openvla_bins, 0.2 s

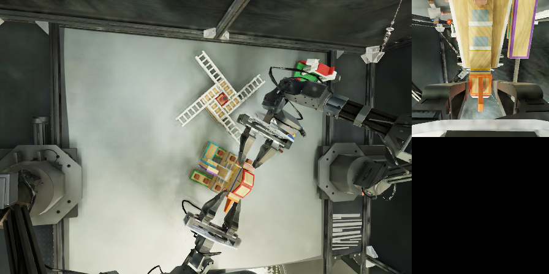R 106 67 598, -47 88 -7, 85 47 23, 30. L 63 151 586, 46 -89 8, -86 -46 -22, 31. Camera 711, 24 3 -97

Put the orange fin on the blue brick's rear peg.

129 123 128 127 129 131 0 128 133 127 127 128 131 0
